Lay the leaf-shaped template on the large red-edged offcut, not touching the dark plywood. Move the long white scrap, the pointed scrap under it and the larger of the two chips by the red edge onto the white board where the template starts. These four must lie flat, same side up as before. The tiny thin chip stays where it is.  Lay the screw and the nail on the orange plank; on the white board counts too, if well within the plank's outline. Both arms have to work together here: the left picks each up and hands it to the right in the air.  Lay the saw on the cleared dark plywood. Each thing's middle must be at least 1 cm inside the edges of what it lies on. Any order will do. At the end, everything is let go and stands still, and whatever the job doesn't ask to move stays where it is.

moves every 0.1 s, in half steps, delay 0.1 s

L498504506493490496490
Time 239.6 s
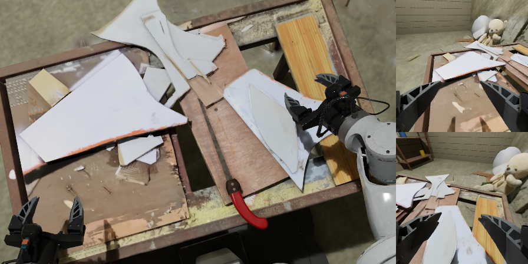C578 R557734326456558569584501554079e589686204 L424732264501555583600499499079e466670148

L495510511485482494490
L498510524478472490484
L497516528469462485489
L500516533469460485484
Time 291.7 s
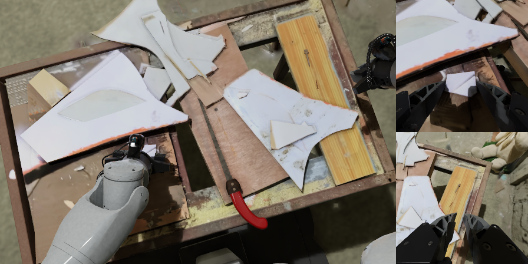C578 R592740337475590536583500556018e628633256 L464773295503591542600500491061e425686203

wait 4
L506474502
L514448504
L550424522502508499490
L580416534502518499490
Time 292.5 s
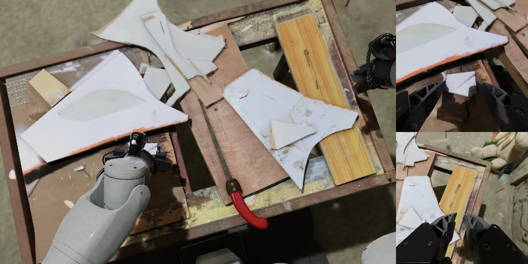C578 R592740337475590536583500556018e628633256 L466766295503591541600501490061e426686203

L609426550503524497490
L616444554502524499490e536512582
L622464553502526499490e539506593
L620476555502528501490
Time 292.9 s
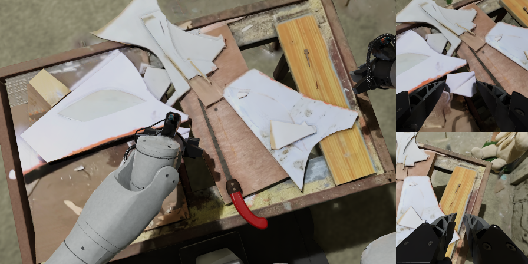C578 R592740337475590536583500556018e628633256 L491753305512591541596500472061e435690217

L623490551500526500490
L622496553500526500490
L619508552500526500490e557470604
L617516552501524502490e561458605
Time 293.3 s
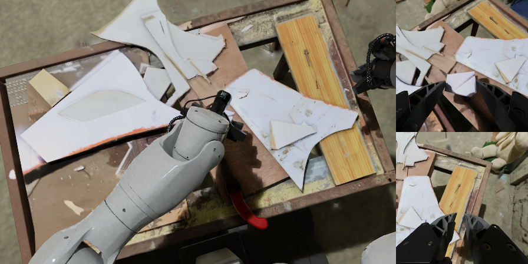C578 R592740337475590536583500556018e628633256 L514752314519591538590499456061e447688234

L606532551501526504490
L605544549501526502490
L570556539501518504490
L549562527501514504490
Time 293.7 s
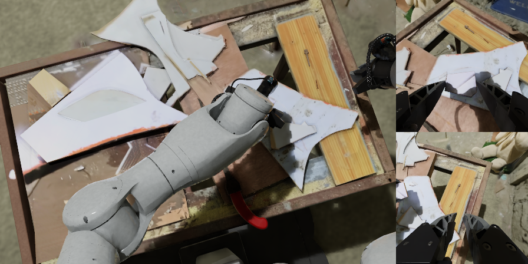C578 R592740337475590536583500556018e628633256 L538758324527590534580499441061e462680252

L521556516499508504490
L504544507
L495524505
L496508499
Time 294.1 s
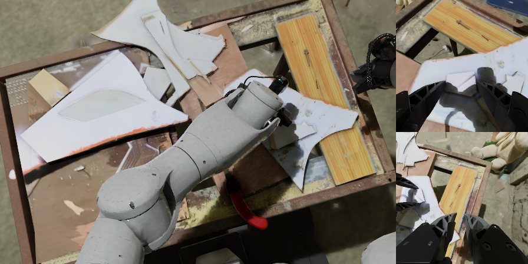C578 R592740337475590536583500556018e628633256 L543768327527591533577500437061e474675256

hold
hold
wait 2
L500502500500500500514
L500502500500500500513
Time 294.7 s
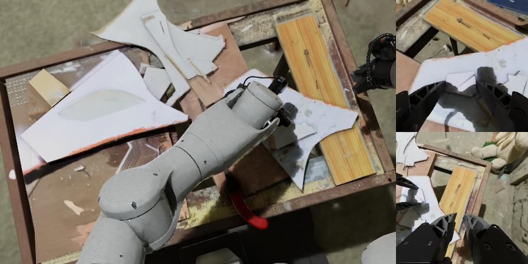C578 R592740337475590536583500556018e628633256 L543768327527591533577500437062e475675256

L500500500500500500510
hold
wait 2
L493474496
L485448494
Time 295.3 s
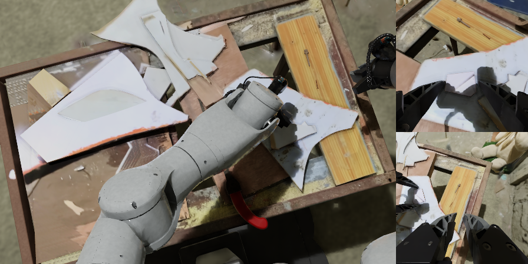C578 R592740337475590536583500556018e628633256 L542767326526591532577500437073e470676254

R480500482499502498506 L457424482503494497500
R458500462497504497506 L429410473505490495500
R426502429492504498509 L407424459505488495500
R410504412490506497507 L404434456505488495500
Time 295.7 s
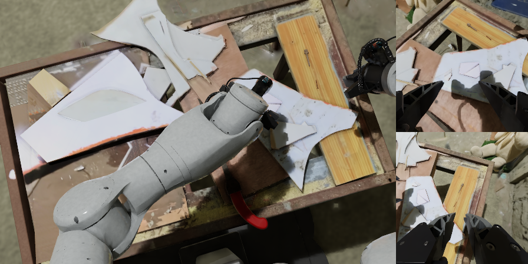C578 R584740331479591536585499552025e628632256 L527752321524590536581502442073e451680248

R396504402490506497510 L394448449503488495500e383498442
R396504400490506497507 L389454450505488495500e381482443
R390508398490504499509 L382460454506490500500
R392510399490504499507 L387464449505488497500
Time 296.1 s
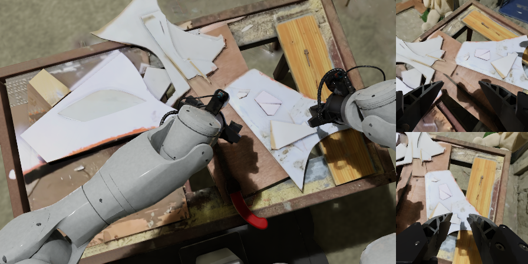C578 R565741312485594532589499546037e627636256 L503743311522589541586501450073e428679234

R390512398490506499509 L383470450505486497500
R390512400490506499507 L381474448505488497500e402438424
R388516400489506501510 L381476448504488499500e409424422
R389520402489506501507e444626485 L379476449504488501500
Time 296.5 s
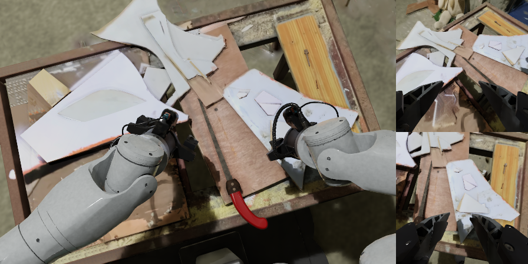C578 R547743295489595528591498542048e622650257 L481738302520587545591501458073e411670219

R395530404488506499505e432630476 L381480448502488499500
R399538405487508501500 L377482449504488499500
R419546425492506500500 L375484448504488499500
R437552440492504500500 L376486446502488499500
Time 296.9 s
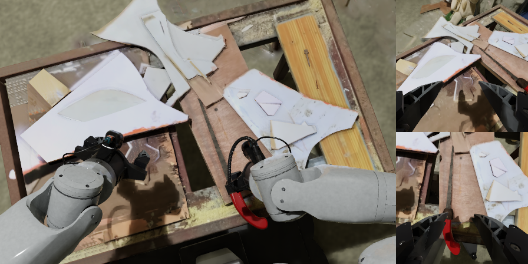C578 R526750276492597522593499536054e609674254 L453734290517585550594501467073e397649200

R465548462494504498500 L376486446502486501500
R484540481 L374488446504486501500
R494524492 L378490447504488499500
R499508496 L374496444502486501500
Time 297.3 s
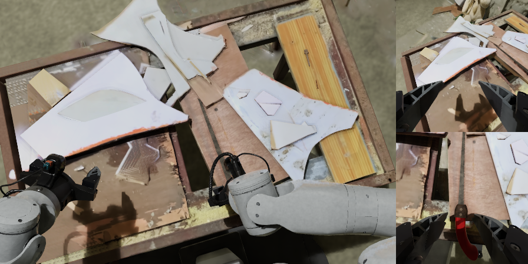C578 R521758272493598520594499535054e602680252 L431731281514583554597500474073e395630188

L391496452499488502500
L407498459499490502500
L433498472502492501500e504460501
L448500476500494500500e502470507
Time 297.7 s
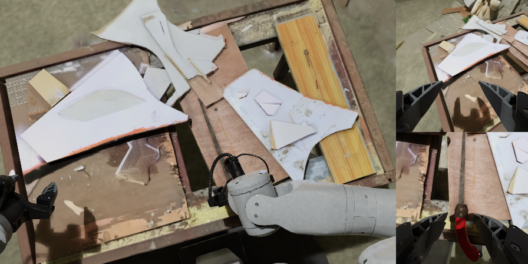C578 R521758272493598520594499535054e602681252 L411730272510582557598500482073e396618182

L476502488
L488500497
hold
hold
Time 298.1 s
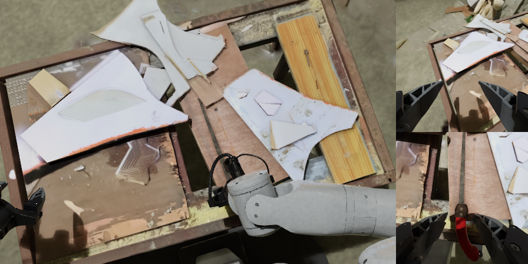C578 R521758271493598520594500535054e602681251 L406730270509582557599500483073e397614183

R501518498
R502536499
R505544497
R504542499
R502532501
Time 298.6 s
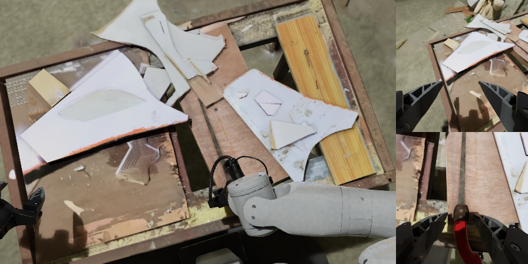C578 R521765271493598520594500535054e601682251 L406730270509582557599500484073e397614183

R502524501
R500514500500502500460
R500506500500502500460
R500500500500500500460
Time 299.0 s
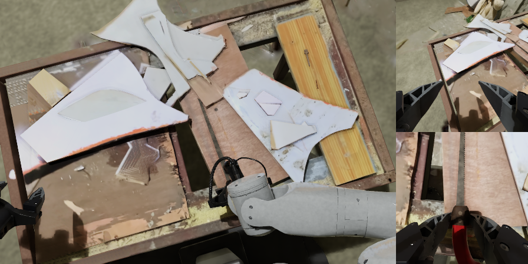C578 R521769271493598520594500534034e600682251 L406730270509582557599500484073e397614183

R500500500500500500473
R500500500500500500473
R500500500500500500473
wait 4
R496474499
R494448500
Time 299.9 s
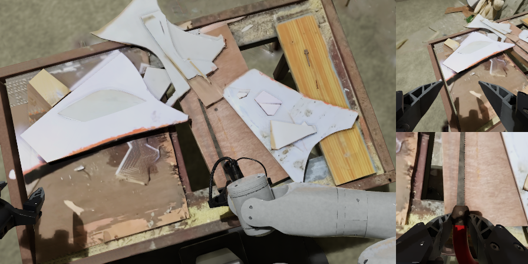C578 R521768271493598520594499534028e600682251 L406730270509582557599500484073e397614183

R469426500499480502490
R450414501501460502490
R421426502503450505490
R405446498503446505490
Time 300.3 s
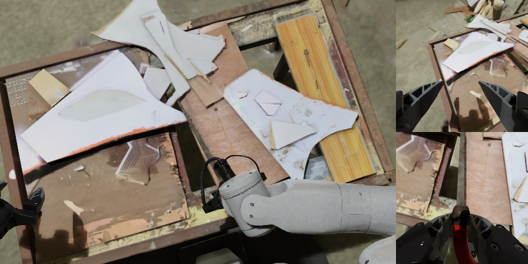C578 R515754270490598517585500552028e598682254 L406730270509582557599500484073e397614183

R396468495501446502490
R393484496501446502490
R393500496503444503490e410498567
R396512495504444501490e409486571
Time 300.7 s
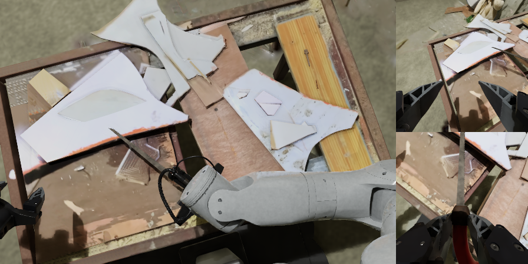C578 R491750266481598509553502585028e580685265 L406730270509582557599500484073e397614183

R402526503504444499490
R404536501504444501490
R418550503504446501490e399442577
R430558508506446500490e394436565
